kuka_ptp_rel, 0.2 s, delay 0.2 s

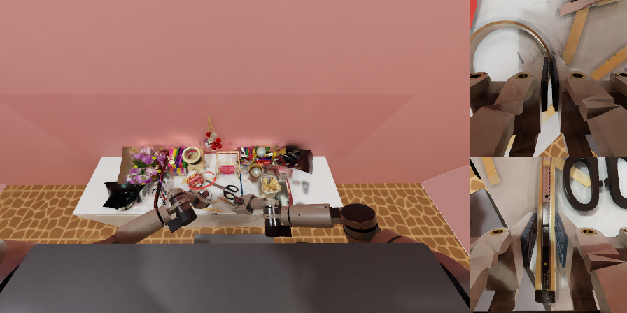R joints 139 -101 -23 50 38 -30 -147, 363 -5 21, 22 42 -88, 89 -46 0, 17. L joints -93 -102 143 -74 12 65 -10, 383 139 21, 21 -22 -95, -72 -69 0, 3. Base. Head 0 58. Camera 129 -2 878, 53 -1 -85, 0 -100 0

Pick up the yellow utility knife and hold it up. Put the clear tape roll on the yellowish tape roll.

R: PTP_REL {A1 3.42, A2 3.86, A3 1.52, A4 9.48, A5 1.57, A6 -3.93, A7 -2.82}
R: GRIP(0.0)
L: PTP_REL {A1 1.32, A2 2.27, A3 -0.24, A4 -9.38, A5 -0.20, A6 6.72, A7 -0.12}
L: GRIP(0.0)
